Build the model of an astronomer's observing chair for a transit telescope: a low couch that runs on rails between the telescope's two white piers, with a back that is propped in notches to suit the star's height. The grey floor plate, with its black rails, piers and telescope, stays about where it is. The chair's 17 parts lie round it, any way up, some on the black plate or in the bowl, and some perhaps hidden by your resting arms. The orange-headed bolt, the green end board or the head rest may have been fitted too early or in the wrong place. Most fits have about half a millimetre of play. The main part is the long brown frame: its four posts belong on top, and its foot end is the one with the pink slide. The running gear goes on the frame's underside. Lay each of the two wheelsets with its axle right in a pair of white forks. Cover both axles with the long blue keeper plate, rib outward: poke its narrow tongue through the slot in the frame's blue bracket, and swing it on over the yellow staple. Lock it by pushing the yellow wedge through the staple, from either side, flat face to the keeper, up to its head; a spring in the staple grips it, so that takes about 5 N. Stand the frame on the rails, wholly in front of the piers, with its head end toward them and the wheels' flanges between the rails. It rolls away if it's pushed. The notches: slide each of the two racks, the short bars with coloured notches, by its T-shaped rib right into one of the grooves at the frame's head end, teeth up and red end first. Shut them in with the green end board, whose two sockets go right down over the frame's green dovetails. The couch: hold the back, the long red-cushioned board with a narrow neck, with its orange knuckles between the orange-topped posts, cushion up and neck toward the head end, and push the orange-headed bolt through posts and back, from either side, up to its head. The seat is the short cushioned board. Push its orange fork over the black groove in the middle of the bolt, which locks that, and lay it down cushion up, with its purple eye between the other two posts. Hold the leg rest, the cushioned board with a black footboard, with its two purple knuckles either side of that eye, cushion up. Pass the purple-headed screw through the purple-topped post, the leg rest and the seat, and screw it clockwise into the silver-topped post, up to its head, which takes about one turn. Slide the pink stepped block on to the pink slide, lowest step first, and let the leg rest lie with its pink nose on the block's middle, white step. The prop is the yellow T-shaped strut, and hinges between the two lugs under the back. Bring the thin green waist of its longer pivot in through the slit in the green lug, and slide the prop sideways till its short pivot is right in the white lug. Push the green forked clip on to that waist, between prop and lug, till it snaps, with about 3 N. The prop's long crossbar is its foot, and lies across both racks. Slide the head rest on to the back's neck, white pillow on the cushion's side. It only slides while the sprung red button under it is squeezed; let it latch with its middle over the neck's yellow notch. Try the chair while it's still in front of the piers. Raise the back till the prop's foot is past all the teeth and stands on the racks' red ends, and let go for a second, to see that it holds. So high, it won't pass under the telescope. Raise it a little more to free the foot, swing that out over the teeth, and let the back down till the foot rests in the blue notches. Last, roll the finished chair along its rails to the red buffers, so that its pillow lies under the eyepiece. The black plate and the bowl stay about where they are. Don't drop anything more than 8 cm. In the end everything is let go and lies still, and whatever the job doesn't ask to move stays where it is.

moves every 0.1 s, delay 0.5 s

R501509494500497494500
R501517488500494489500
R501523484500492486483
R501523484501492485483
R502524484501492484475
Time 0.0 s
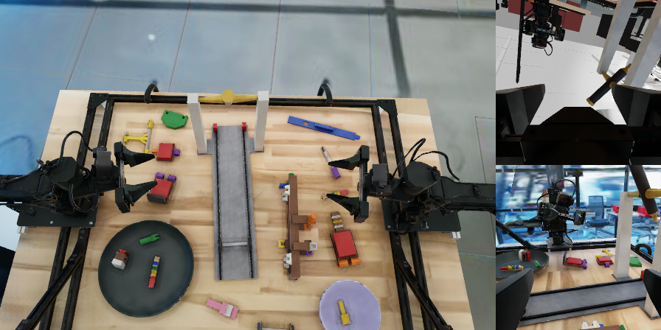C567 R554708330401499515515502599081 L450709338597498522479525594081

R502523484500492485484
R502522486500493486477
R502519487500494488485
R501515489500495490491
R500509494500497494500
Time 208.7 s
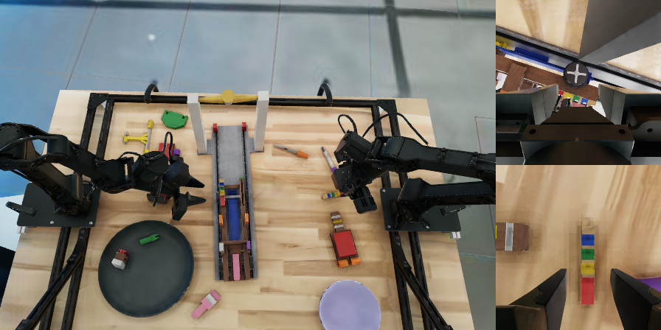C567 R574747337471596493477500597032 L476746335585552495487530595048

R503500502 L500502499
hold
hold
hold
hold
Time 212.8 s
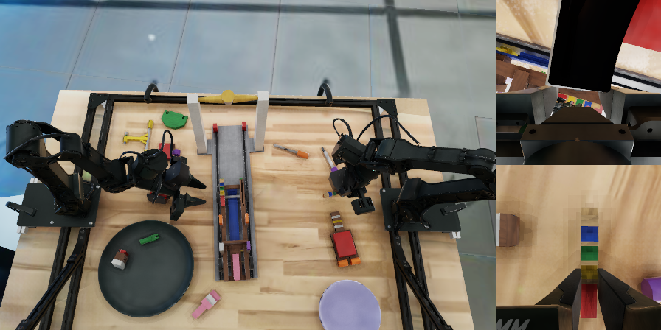C567 R574750336476597494479501598011 L477748334587548490495528596048

R482488488500520497490
R479490490499521497490
R473491493499521498490
R469491497500521498490
R465493502501519498490
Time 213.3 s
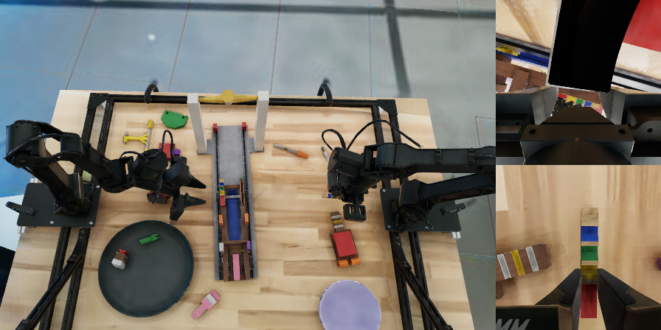C567 R570744330482598500516503599011 L477748334587548490495528596048

R464494505501519499490
R474497504500513500490
R475498507500512500490
R470498511501513499490
R468497511501514500490
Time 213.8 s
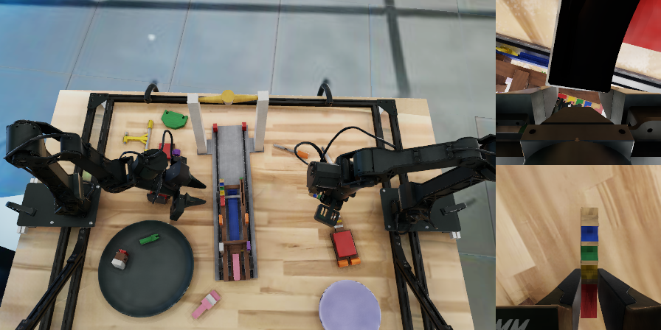C567 R556739328487599506550501587011 L477748334587548490495528596048

R469499512501513500490
R468500514501513500490
R466499516501514501490
R479499510501508501490
R480500511501508501490
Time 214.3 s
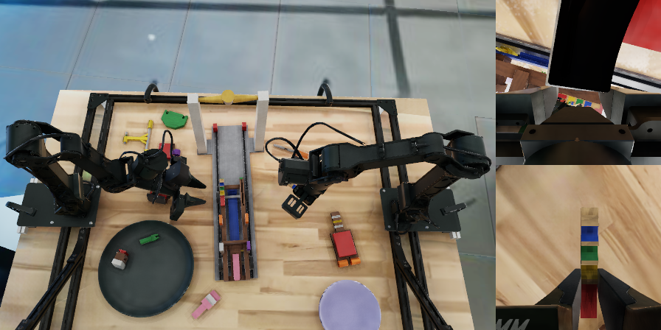C567 R541738332490599511569499572011 L477748334587548490495528596048

R474502514501511500490
R467501518501514501490
R479500512501508501490
R479501512501509501490
R475503515501512501490
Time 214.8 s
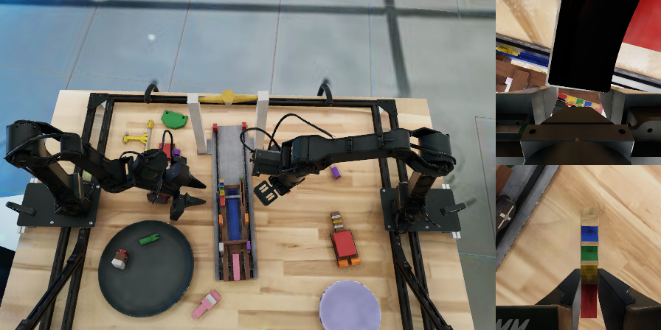C567 R528738338492599514581498559011 L477748334587548490495528596048

R471501516502513502490
R483501510501508501490
R486502508501507501490
R486502509501508501490
R486502510501509502490
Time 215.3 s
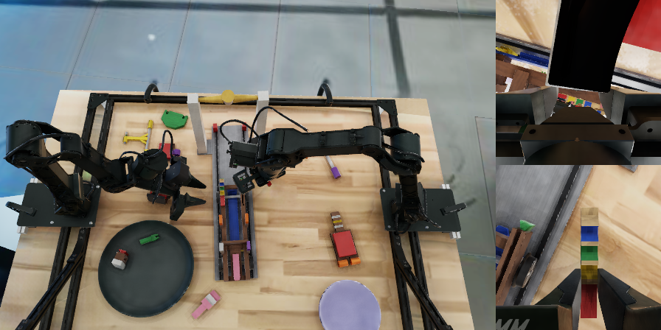C567 R514739346494598518591498541011 L477748334587548490495528596048

R488501508501507502490
R490501506501506501490
R494500504501504500490
R495501503501505501490
R495501502501506502490
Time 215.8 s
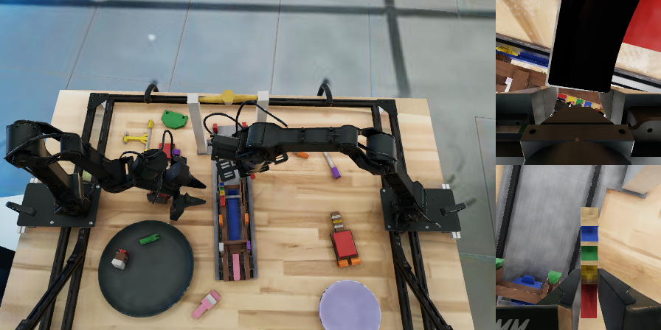C567 R506741352495598521596499527011 L477748334587548490495528596048

R495501502501507501490
R495501502501506501490
R496500502501506501490
R496501502501506501490
R496501501500505501490
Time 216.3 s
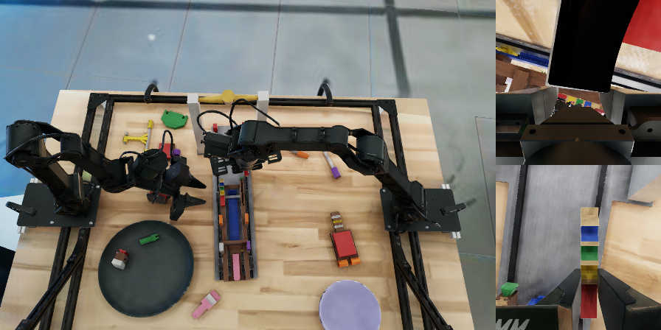C567 R503742354496597524598500518011 L477748334587548490495528596048

R498500501
hold
hold
hold
hold
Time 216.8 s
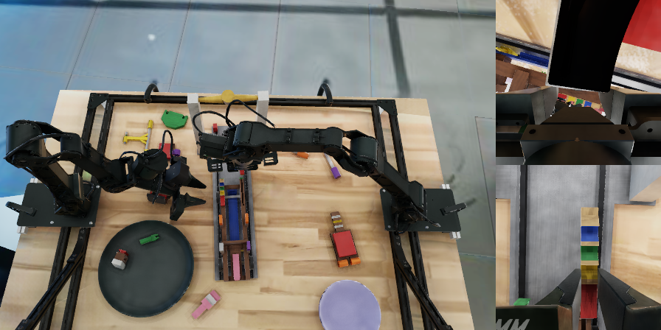C567 R501742355497597526600501508011 L477748334587548490495528596048

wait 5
L503502500
L505504500
L507503500
L507503500
L506502500
L505502500
L505502500
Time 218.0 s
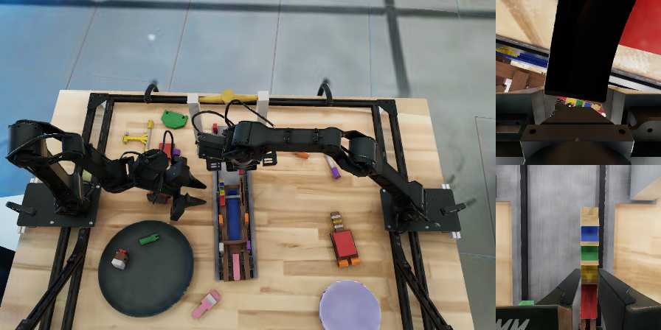C567 R500742355497597526600501507011 L478748334587548490496528596048

L505501500
L505502500
L505501500
L505502500
L504503500
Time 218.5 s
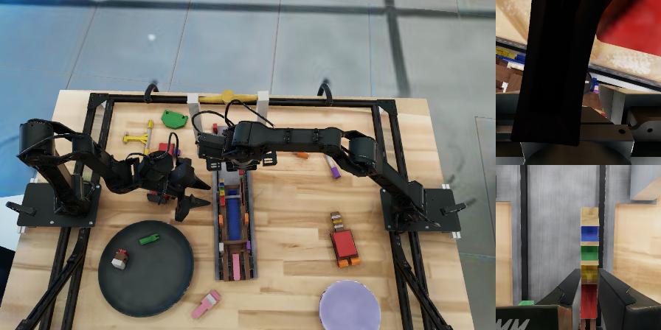C567 R500742355497597526600501507011 L480750334587548490496528596048

L505502500
L504502500
L505501500
L504501500
L503501500501500499460
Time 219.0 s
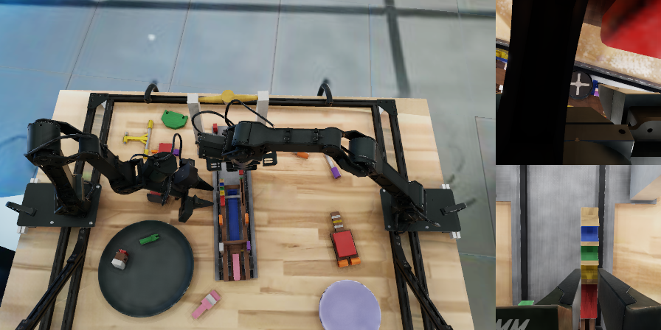C567 R500742355497597525600501507011 L483751334587548490496528596048

L502500500501500499460
L500500501500500500465
L500501500500500501468
L501500500500500500468
L500500500500500500468
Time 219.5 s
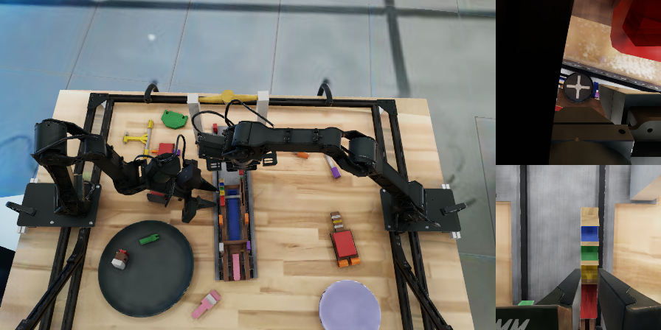C567 R500742355497597525600501507011 L484752334587548490496528596036

hold
hold
hold
hold
hold
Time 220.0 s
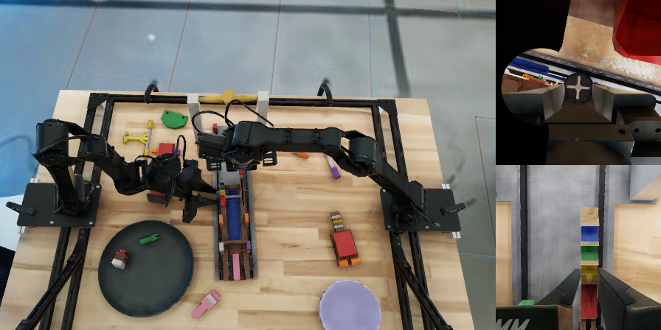C567 R500742355497597525600501507011 L484752334587548490495528596033

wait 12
R501501497501500500506
R501503494501501499500
R501503495
hold
R500500498
R500500495
R500500495
R500500497
hold
R501501499
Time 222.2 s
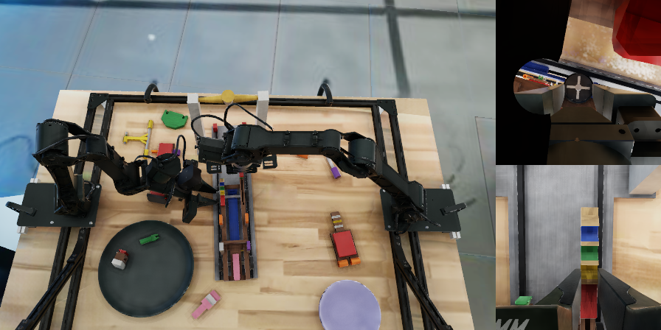C567 R501743354498596526600501506012 L484752334587548490495528596033

R501502500
hold
R500501499
R500501497
R500500495
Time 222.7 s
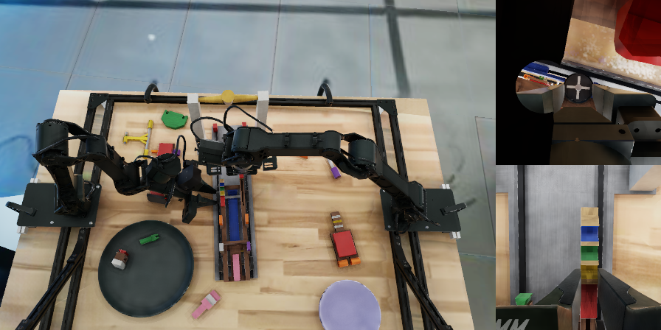C567 R501743353498596527600501506012 L484752333587548490496528596033

R500500496
hold
hold
hold
hold
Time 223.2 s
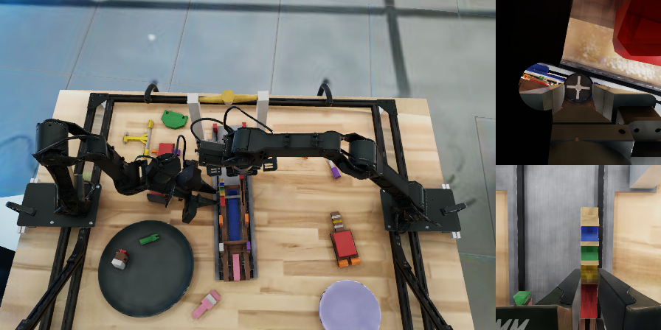C567 R501743352498596526600500506012 L484752334587548490496528596033

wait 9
R500500500500500500508
R500501500
R501500493
R501500486
R501500481
R501501482
R501501482
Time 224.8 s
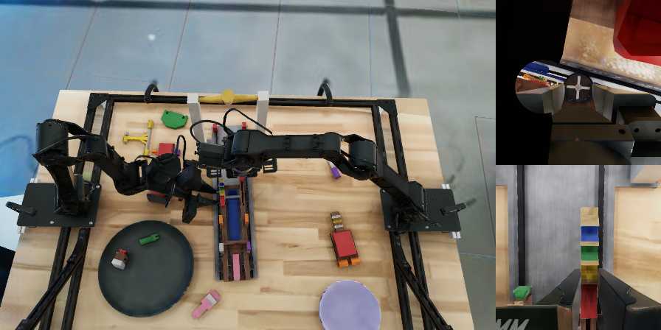C567 R501743351498596526600500506012 L484752334587548490496528596033

R501499482
R501500483
R502501485
R501500490
R501500493
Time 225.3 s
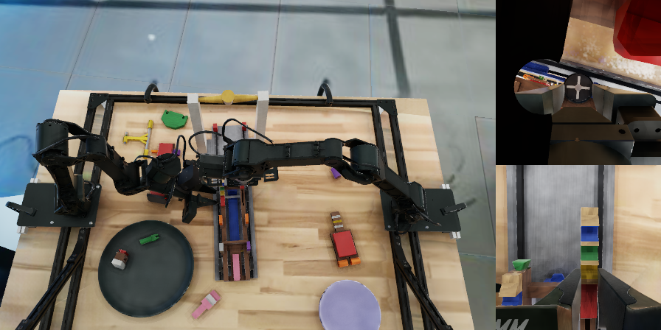C567 R501743343498596526600501506012 L484752334587548490496528596033

R501500493
R501501493
R500500494
R500500497
R500500497
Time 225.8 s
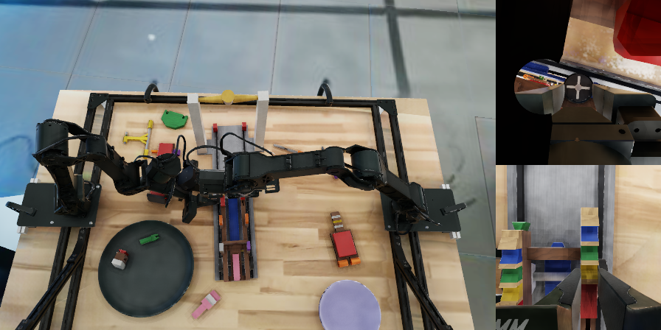C567 R502743337498596527600501506012 L484752334587548490496528596033

R500500495
R500500495
R500500496
hold
hold
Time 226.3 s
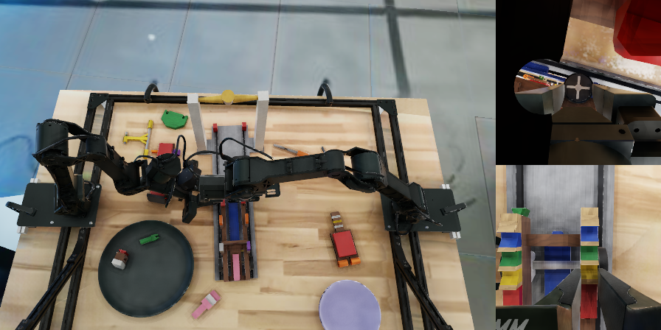C567 R502743334498596527600500506012 L484752334587548490496528596033

hold
hold
hold
hold
hold
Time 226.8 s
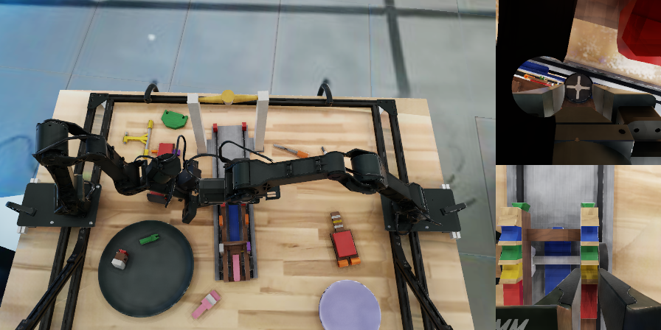C567 R502743333498596527600500506012 L484752333587548490496528596033

hold
hold
hold
hold
R500501501499500500514
R500500500499500500512
R501500500500500500508
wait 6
